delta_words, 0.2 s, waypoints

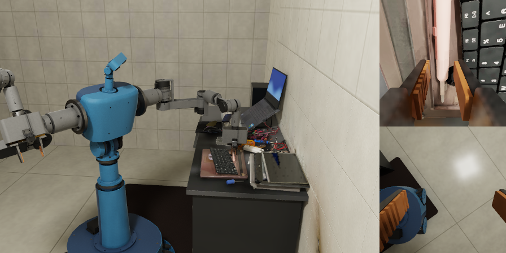R -568 513 1094, 28 93 -25, -67 0 -74, 68. L 251 788 1735, 1 100 8, -100 0 8, 19. Base. Head 36 52. Camera 834, 0 34 94, 100 0 0

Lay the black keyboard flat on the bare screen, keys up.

R right 0 L right 1 up 9 near 2 tipnear 1 tipright 2 open 27 E499500
